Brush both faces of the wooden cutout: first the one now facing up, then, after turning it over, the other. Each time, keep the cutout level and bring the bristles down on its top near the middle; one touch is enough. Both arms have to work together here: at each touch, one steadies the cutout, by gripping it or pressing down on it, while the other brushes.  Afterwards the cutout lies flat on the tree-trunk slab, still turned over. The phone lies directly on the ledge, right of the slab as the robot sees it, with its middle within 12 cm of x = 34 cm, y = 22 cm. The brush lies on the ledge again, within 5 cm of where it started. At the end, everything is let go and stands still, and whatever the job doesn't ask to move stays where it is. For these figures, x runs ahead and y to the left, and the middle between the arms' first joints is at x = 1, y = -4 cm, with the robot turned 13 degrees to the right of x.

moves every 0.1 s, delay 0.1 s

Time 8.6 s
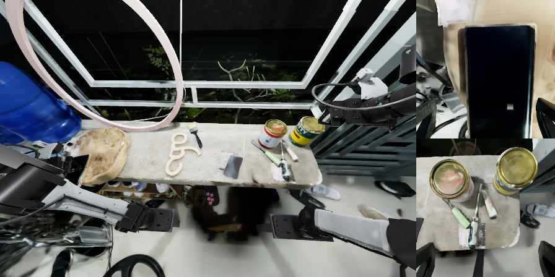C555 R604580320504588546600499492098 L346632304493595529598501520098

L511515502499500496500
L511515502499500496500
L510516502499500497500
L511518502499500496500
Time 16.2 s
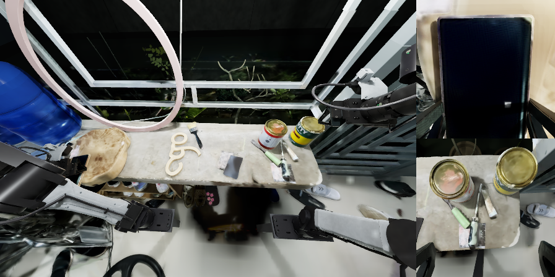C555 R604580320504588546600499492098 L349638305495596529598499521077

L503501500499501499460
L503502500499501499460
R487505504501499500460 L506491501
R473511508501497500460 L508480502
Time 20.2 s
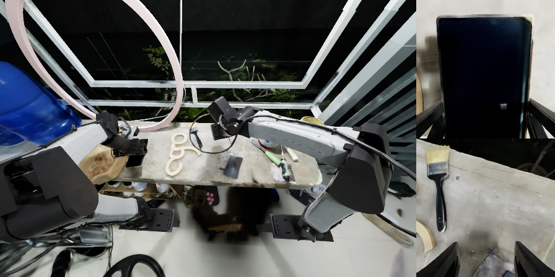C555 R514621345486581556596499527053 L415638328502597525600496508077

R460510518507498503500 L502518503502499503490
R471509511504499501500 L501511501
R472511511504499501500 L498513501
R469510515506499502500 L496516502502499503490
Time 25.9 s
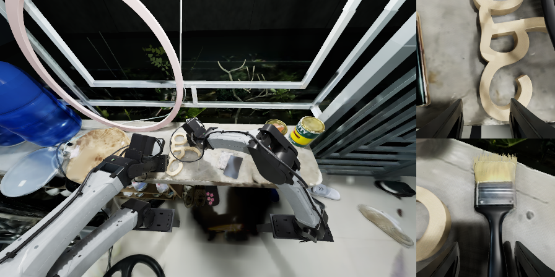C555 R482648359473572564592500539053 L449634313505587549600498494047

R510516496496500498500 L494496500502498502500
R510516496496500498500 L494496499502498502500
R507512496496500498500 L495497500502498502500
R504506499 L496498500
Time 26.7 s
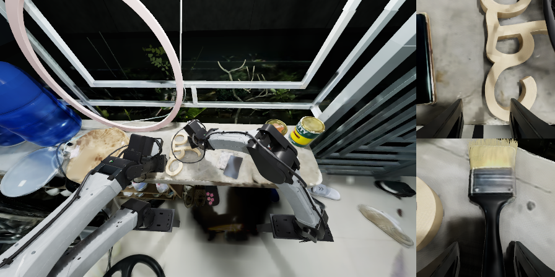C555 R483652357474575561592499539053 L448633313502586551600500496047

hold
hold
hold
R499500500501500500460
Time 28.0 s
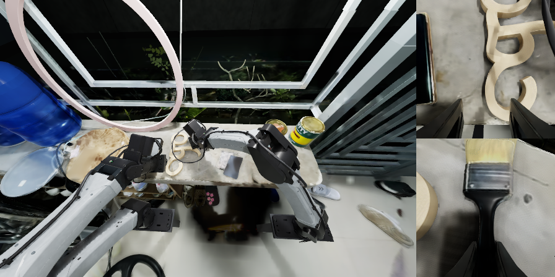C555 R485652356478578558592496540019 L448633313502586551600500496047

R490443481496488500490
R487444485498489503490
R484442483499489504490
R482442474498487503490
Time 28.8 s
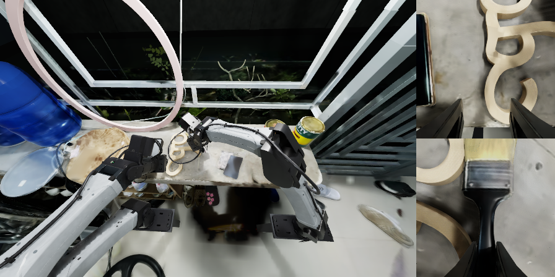C555 R487643342483591538583492555019 L448635314502585552600499496047

R481447472497485504490 L502532503
R480449468495483502490 L501527501
R481450471495483502490 L501519502
R481458476496484503490 L501516501
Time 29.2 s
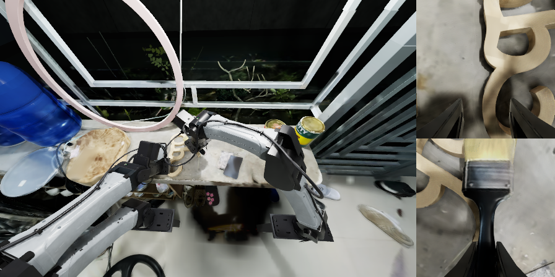C555 R487634332485595527575493566019 L448646315502586551600499497047

R484471480496486502490 L501513500
R487484486497490502490 L501508501
R488489487497491501490 L501506501
R490489486497492501490 L501506502
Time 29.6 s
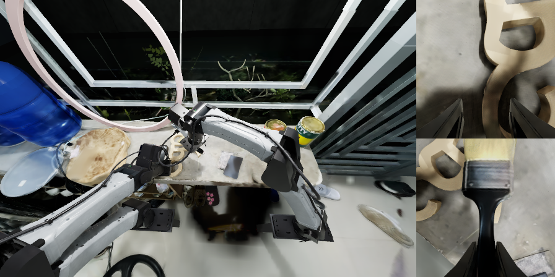C555 R485627327484597520567496574019 L448650315502587550600500497047

R489486487497492501490 L501507501
R489485487498492502490 L501507501
R488486488498493502490 L501506501
R490487488498493502490 L501505501
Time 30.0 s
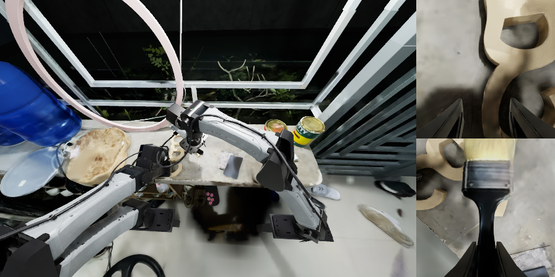C555 R485626324486598515563497578019 L448652315502586550600500497047

R489488488498493502490 L501505501
R491489491499494502490 L501503502
R491490494500496503490 L501502501
R491491495500497504490 L501501502
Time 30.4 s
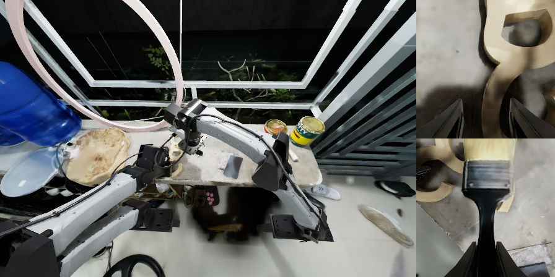C555 R484625322487598512560498580019 L448653315502587550600500497047

R492491495500497503490 L501501502
R492491495501497503490 L501501502
R493491496501497503490
R494492496501498503490
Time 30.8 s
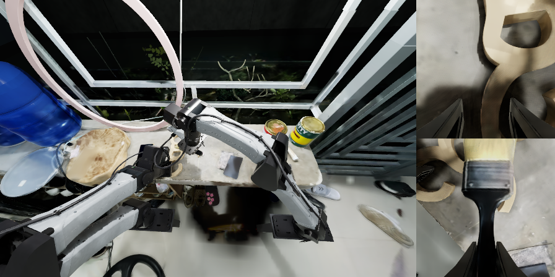C555 R484625322487598511559498581019 L448653315502586550600499496047

R495492498501499503490
R497492500
R498493501
R499494501
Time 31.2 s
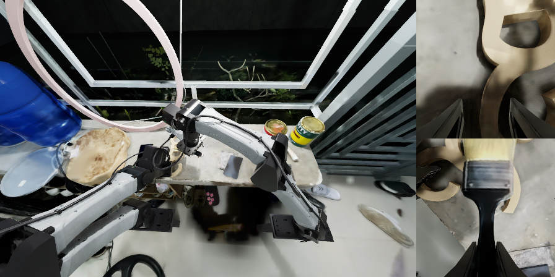C555 R483624321486598511558499582019 L449653315502586550600499496047

R500495500
R500495500
R501495500
R501495500
R501496500
R501496500
R501496499
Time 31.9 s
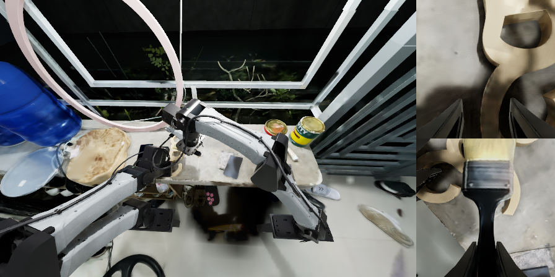C555 R482624321485598512558499582019 L449653315502586550600500497047

R501497499
hold
R501502500
R501503500
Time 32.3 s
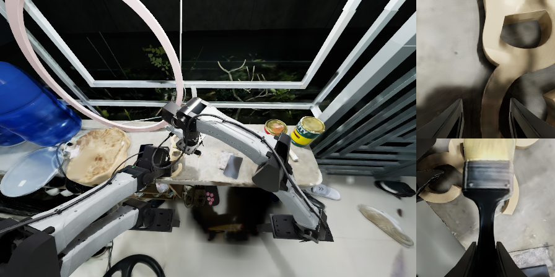C555 R482622321484598512558499582019 L449653315502586550600500497047

R501503500
R501503500
R501503500
R501503500 L500500500500500500460
R501503500 L500500500500500500460
R500503500 L500500500500500500477
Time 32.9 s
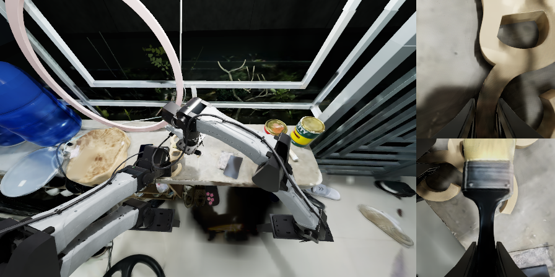C555 R482623321484598512558499582019 L449653315502586551600500496021

R500502500 L500500500500500500481
L500500500500500500481
L500500500500500500481
R500508499
R499514497
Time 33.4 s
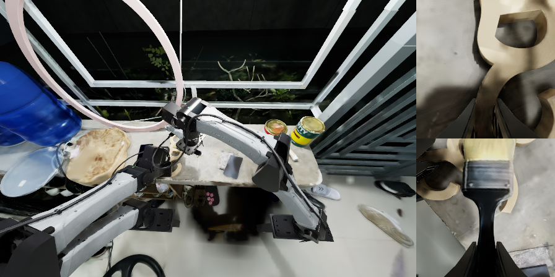C555 R482623321484598512558499582019 L449653315502586551600500496019

R500518495
R500513494
R500509495
R500507495
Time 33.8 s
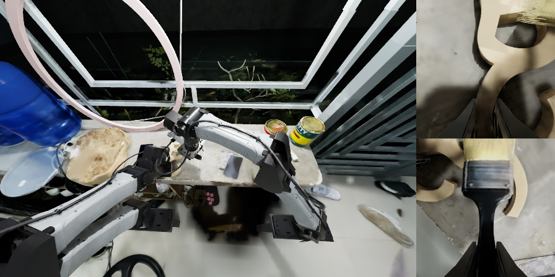C555 R482631320486598511557499582019 L449653315502586551600500496019

R500508496
R500507496
R499505497
R499502497
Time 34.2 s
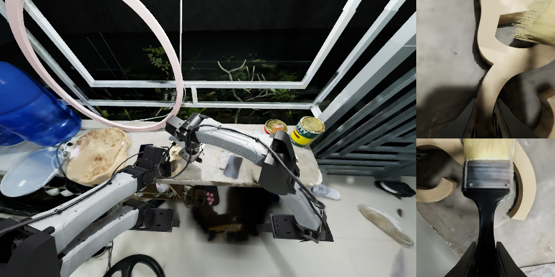C555 R482636319485598511557499582019 L449653315502586551600500497019

R499504497
R499506496
R499508496
R499510495
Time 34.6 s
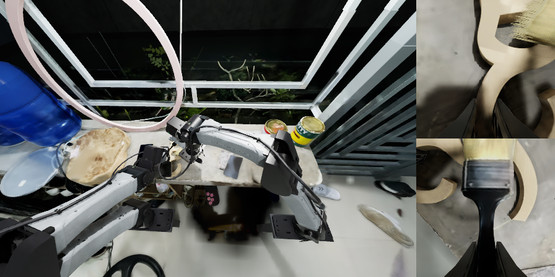C555 R482636318484598512557500582019 L449653315502586551600500497019

R499510495
R500509496
R500507496
R500506497
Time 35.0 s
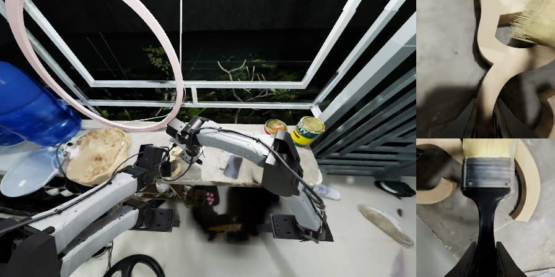C555 R482637318483598512557499582019 L449653315502586550600499497019

R499505497
R499505497
R500505497
R500505498
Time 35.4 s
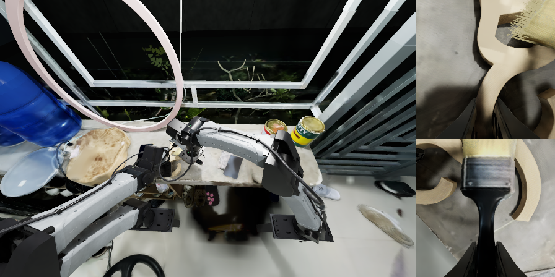C555 R482638318484598513558499582019 L449653315502586550600499497019

R500503499
R500502499
R500502499
hold
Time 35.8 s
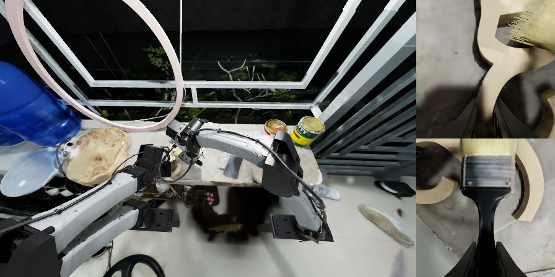C555 R482638317484598512558499582019 L449653315502586550600499497019

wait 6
R500486501
R500471501
R497460503
R495471521505504506490
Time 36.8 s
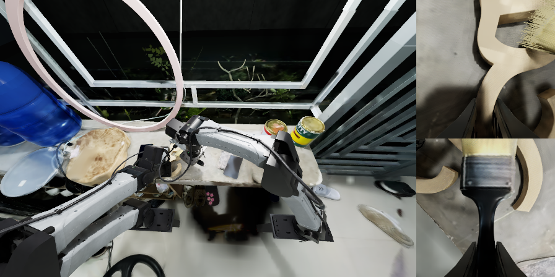C555 R484634316487599510558499582019 L449653315502586551600500496019

R499490535507508507490
R504502539506510506490
R513507544506512505490
R515508546506513505490
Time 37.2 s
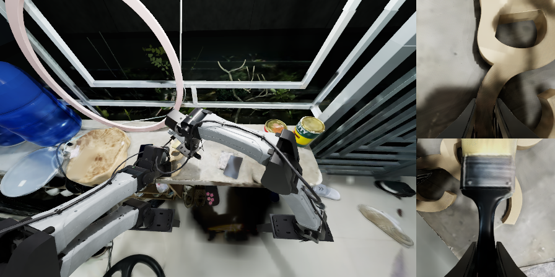C555 R481631324479596516561500579019 L449653315502586551600500496019

R514506542507513504490
R514502544508513504490
R514503545508514504490
R515504544508513504490
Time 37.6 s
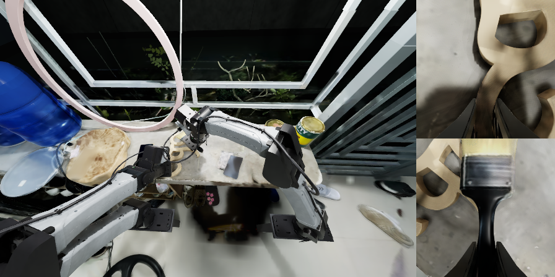C555 R483634336475594524570501571019 L449653315502586551600500496019

R516510545508514503490
R517515546507515503490
R516515541506514502490
R515528530505513501490
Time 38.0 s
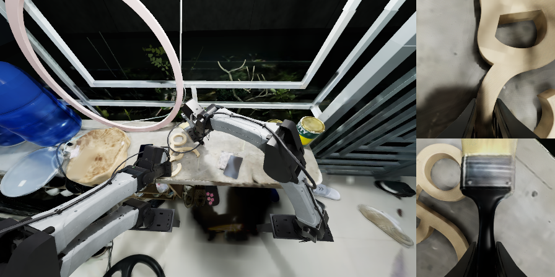C555 R485635349471589535578501563019 L449653315502586551600500496019

R512538520505512501490
R511541513504511500490
R512533508502509498490
R510523508501507498490
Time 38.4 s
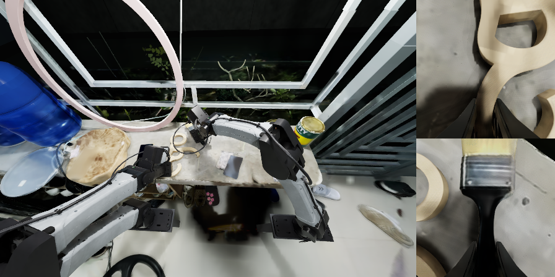C555 R487646355471586541583502556019 L449653315502586551600500496019

R508517508502505498490
R506516509502504499490
R507513507502504498490
R508510507501504498490
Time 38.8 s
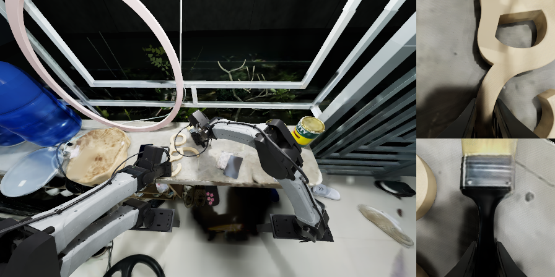C555 R487651355471586542584502554019 L449653315502586551600500496019

R507505507501503498490
R506503508502503498490
R505503508502503498528
R505503508502503498528
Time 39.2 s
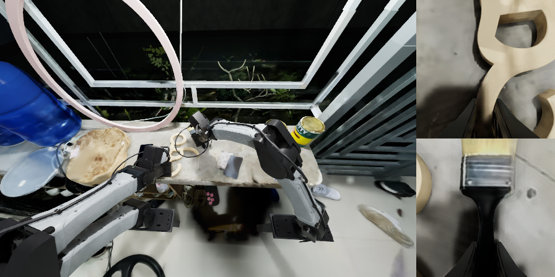C555 R488652355472586542584502554022 L449653315502586551600500496019

R504502507502503499521
R502500505
R502499504
R501500502
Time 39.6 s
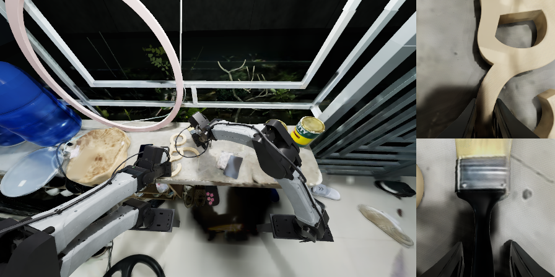C555 R488653356474586544585500552045 L449653315502586551600500496019

R503485500500501503500
R505470498499502506500
R507457496499502509500
R509448490499503516500
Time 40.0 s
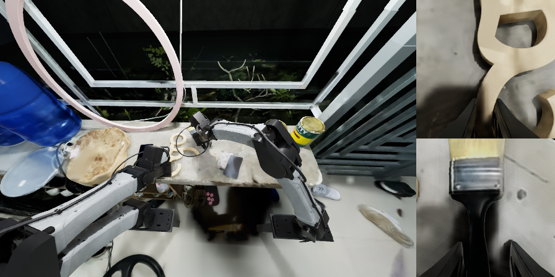C555 R490652356474586544587500550045 L449653315502586551600500496019

R510441486500504522500
R509446483500504524500 L501485500499500497490
R509455481498503523500 L502470501499500494490
R508465481497502520500 L505458506501501491490
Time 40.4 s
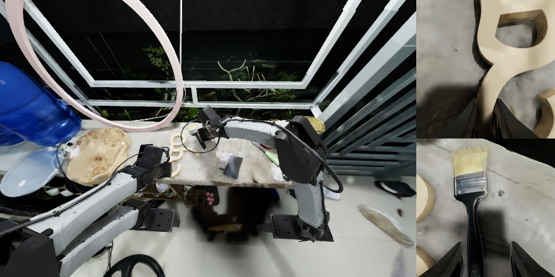C555 R495640355463580547589515544045 L448652313502588548600499497019

R509465479497502522500 L512453515504500484490
R512460477497502524500 L519450521506501478490
R514455476497503526500 L525450522505502474490
R514453476498503527500 L527452519504502472490
